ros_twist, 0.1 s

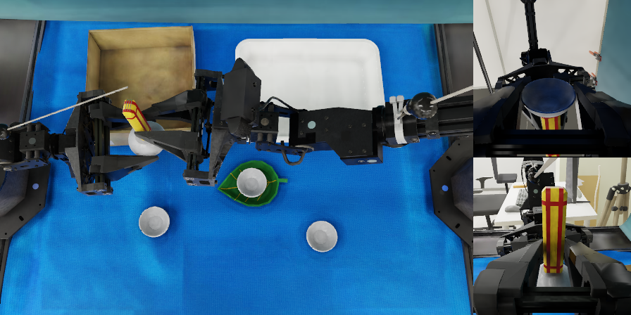R 32 128 270, 6 100 -3, 100 -6 -1, 21. L 31 137 213, 11 -99 1, 99 11 4, 53. Camera -167 5 798, 28 0 -96, 2 -100 0

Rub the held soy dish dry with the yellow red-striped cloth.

right_twist: {linear: {x: 0.000, y: 0.000, z: 0.008}, angular: {x: 0.00, y: 0.00, z: 0.00}}
right_gripper: {position: 0.000}
left_twist: {linear: {x: 0.000, y: -0.005, z: 0.001}, angular: {x: 0.00, y: 0.00, z: 0.00}}
left_gripper: {position: 0.013}
